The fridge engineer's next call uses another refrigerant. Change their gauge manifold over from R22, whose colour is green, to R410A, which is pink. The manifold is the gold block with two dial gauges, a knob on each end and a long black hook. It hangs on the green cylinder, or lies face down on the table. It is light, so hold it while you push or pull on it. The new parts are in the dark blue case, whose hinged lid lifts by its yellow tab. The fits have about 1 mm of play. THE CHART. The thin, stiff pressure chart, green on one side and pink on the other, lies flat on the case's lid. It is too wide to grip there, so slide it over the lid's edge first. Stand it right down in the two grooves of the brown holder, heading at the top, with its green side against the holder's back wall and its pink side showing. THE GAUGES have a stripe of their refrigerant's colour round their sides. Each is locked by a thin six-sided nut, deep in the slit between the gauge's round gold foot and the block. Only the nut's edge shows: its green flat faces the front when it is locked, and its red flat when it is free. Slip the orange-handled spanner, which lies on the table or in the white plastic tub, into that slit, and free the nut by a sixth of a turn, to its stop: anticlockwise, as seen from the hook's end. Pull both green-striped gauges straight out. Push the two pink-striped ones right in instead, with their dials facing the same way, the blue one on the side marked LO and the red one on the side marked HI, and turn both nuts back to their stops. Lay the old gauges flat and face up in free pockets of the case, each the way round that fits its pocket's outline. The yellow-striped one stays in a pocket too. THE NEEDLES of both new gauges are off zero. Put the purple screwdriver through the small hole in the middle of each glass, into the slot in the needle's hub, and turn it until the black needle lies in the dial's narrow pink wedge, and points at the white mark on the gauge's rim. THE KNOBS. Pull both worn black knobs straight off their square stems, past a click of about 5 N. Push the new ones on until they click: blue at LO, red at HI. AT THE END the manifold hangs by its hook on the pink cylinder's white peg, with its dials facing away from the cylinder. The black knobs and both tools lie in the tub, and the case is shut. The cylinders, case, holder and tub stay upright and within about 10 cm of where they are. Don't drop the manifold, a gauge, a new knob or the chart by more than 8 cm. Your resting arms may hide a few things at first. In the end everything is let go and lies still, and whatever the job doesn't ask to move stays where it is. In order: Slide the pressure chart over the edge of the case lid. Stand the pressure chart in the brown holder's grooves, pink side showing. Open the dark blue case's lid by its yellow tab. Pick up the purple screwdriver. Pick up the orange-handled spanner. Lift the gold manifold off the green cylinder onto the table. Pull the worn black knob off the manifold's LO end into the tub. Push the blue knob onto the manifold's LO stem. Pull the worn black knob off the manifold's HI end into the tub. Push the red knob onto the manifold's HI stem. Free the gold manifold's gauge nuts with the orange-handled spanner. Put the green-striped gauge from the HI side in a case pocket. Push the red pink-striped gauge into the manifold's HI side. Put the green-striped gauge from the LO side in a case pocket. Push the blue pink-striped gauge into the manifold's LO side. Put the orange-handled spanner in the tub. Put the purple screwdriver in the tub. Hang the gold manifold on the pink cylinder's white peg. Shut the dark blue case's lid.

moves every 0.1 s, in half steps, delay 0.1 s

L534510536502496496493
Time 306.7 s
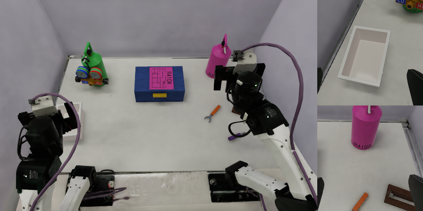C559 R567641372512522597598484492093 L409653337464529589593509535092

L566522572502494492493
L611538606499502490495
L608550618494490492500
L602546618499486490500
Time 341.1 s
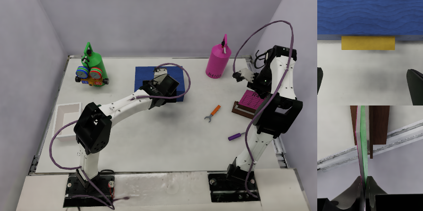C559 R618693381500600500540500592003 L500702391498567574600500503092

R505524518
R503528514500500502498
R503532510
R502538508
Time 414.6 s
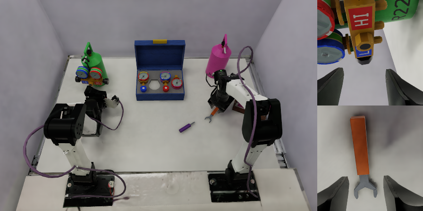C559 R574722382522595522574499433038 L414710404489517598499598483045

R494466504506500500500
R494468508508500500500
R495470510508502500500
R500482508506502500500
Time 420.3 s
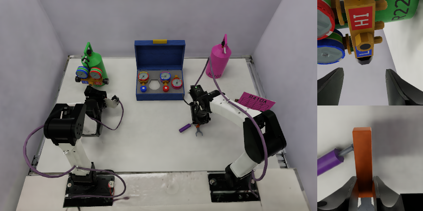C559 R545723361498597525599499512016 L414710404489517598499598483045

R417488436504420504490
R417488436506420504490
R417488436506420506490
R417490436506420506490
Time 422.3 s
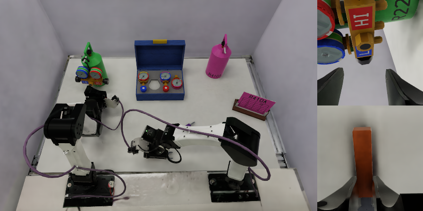C559 R498730324469595501499499600016 L414710404489517598499598483045

R503504486496496500512
R513478485496496496511
R521454481494496494500
R513416487496498498500
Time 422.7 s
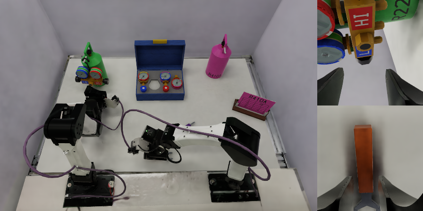C559 R499730323471596500498499600027 L414710404489517598499598483045

R494378496499498510500
R484388499503498516500
R490422495501498512500
R503462488
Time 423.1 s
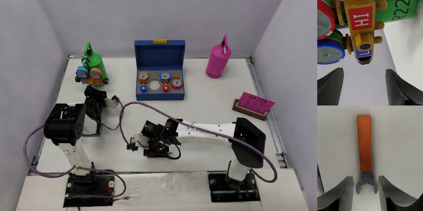C559 R498718323469595501498499600027 L414710404489517598499598483045

R505484488
R498482492
R494482494
R492482496
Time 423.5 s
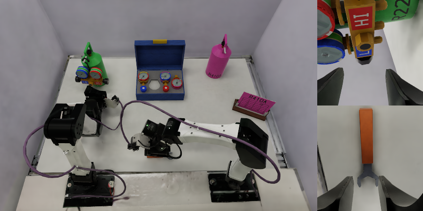C559 R500717323470595500498499600027 L414710404489517598499598483045

R492486496
R496490498
R498492498
R498492498
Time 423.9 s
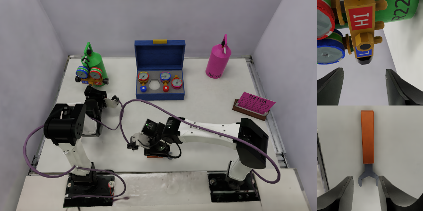C559 R499716323469595499497500600027 L414710404489517598499598483045

R498494498
R498496500
hold
hold
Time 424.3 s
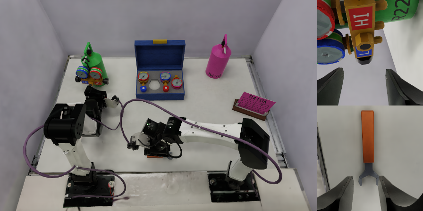C559 R499715323468595499497500600027 L414710404489517598499598483045

hold
L500500506502500500500
L499500512506498498500
L501502518508498498500
L501506520510498499500
L501506514508498496500
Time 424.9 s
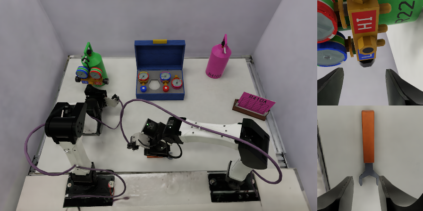C559 R499715322468595499497500600027 L414710406489515598499599484045

L500498508508498496500
L498494504508498496500
L498494502506498496500
hold
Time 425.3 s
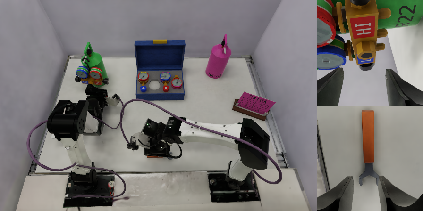C559 R499715322468595499497500600027 L414710407489513599499599487045

hold
hold
hold
hold
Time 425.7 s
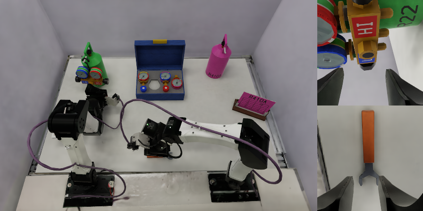C559 R499715322468595499497500600027 L414710407488512599499599488045

hold
hold
hold
hold
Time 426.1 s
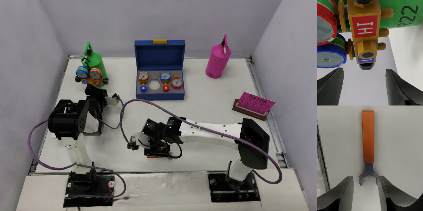C559 R499715322468595499497500600027 L414710407488512599501599488045

L501498518508500500500
L498496534514502499500
L498496540516502499500
L496496534514502499500
L497492526512500499500
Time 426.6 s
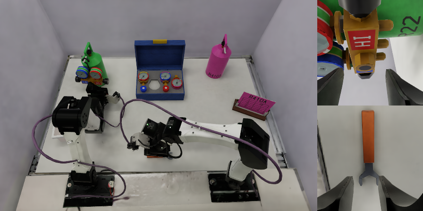C559 R499715322468595499497500600027 L414711412488507599501600493045

L497492524510502499500
L497496520508502500500
L495500518
L495502518506502500500
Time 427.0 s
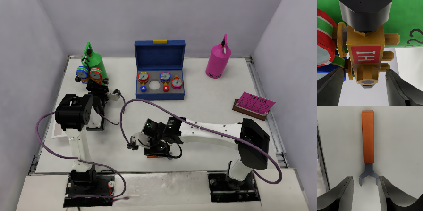C559 R499715322468595499497500600027 L414711416488503599501600498045

L495502516
L495502510
L494502504
L494500502
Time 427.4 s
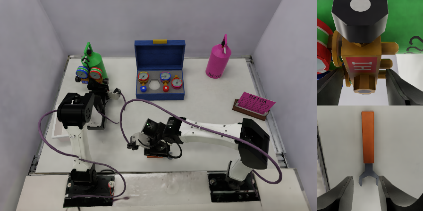C559 R499715322468595499497500600027 L414711418488501599501600499045

L494500502
L494500502
L494502502
L496502500498500500460
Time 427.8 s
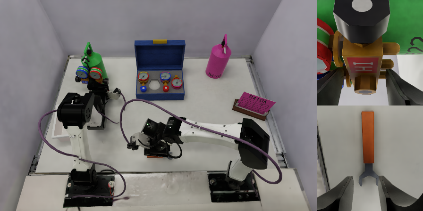C559 R499715322468595499497500600027 L414711418488500599501600500045

L498502500498500500460
L502500500498500500469
L502502500498500500471
L500502500498500500471
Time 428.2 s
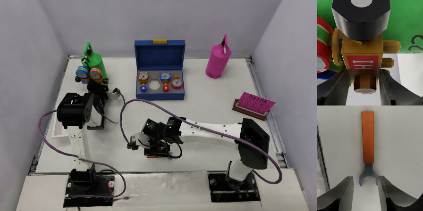C559 R499715322468595499497500600027 L413711418488500599501600500030

L500502500498500500471
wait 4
L500502496492500500490
L501502490484500501490
L499492486482500501490
L497482482482500503490
L497480486490500501490
L496478492498500502490
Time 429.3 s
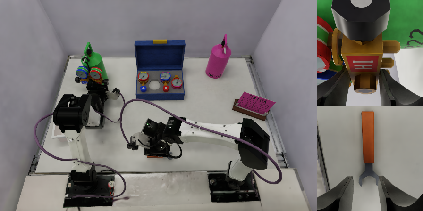C559 R499715322468595499497500600027 L413711417489508599501600492030

L496480494
L496480496506500502490
L496480496506500502490
L496480496506500502490
L496480496506500502490
L496480496506500502490
L496480496506500502490
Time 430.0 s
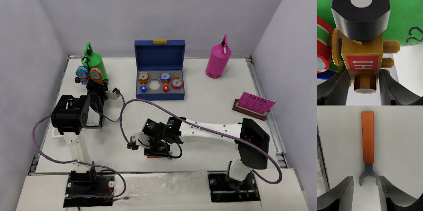C559 R499715322468595499497500600027 L413710416489510599502600490030

L496480496506498502490
L496480498506498502490
L496480500506498502490
L498480500506498502490
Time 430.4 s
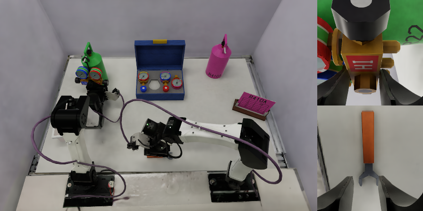C559 R499715322468595499497500600027 L413710415490510599502599490030

L498482500506498502490
L498482502508498502490
L498482502508498502490
L498482504508498502490
L500482504508498502490
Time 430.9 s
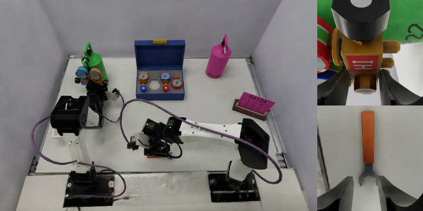C559 R499715322468595499497500600027 L413710415489511599501599489030

L500482504508500500490
L502484504506500500490
L502488504
L502492504
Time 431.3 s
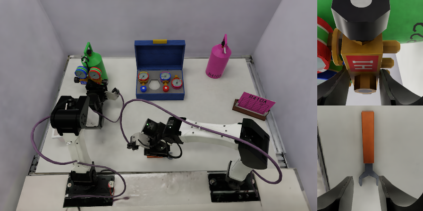C559 R499715322468595499497500600027 L413709415489509599501600491030

L502494504
L502494502
L502496502
L502496502
L502496502
L502496502
L502496502
hold
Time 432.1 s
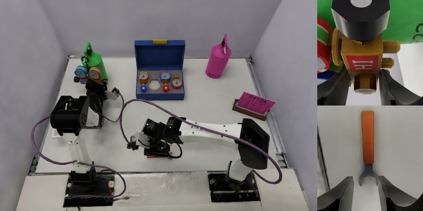C559 R499715322468595499497500600027 L413709415488508599501600492030

hold
hold
hold
hold
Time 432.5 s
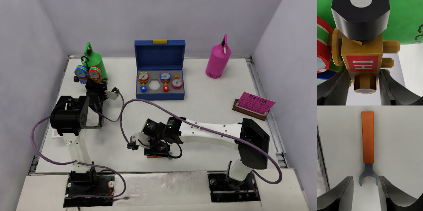C559 R499715322468595499497500600027 L413708416488507599501600493030

hold
L499502486496500500490
L497504474494500500490
L496504460492500502490
L495516450486500501490
L495520446484502501490
L493522444482502501490
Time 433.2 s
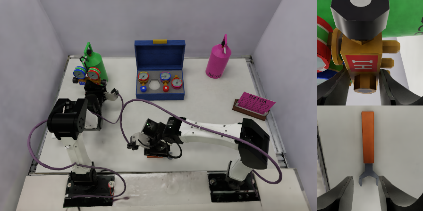C559 R499715322468595499497500600027 L413706411488508599501600492030

L494528430476500497490
L492540415468500494490
L515522409453500475490
L535500410442500459490
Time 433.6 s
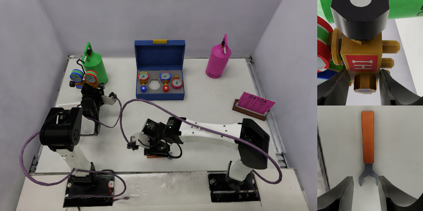C559 R499715322468595499497500600027 L412702402488512599501599488030

L557484415431498444490
L570496418421496440490
L574542418401494437490
L575582404385490438490
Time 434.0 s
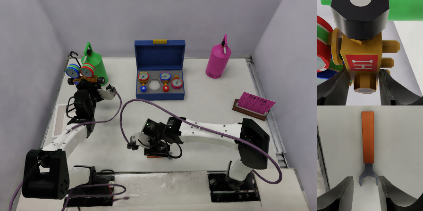C559 R499715322468595499497500600027 L419681394495521598520596481030

L576598386377484439490
L579586376379480439490
L577576372385474444490
L569584375386470452490
